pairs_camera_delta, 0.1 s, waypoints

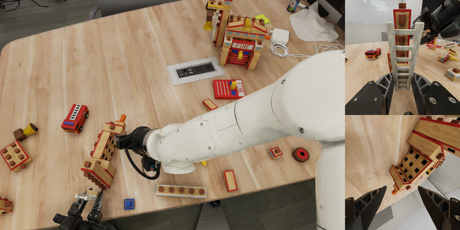R -142 64 687, -61 -2 79, -79 8 -61, 71. L -231 236 642, 21 -67 71, 98 18 -11, 31. Camera 744, 0 -51 -86

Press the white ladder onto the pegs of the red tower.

R: position x=+3 y=-1 z=+15 rotation rx=+4.4 ry=-1.2 rz=-7.6 grip=+1 | L: position x=+0 y=+0 z=+0 rotation rx=+0.0 ry=+0.0 rz=+0.1 grip=-31
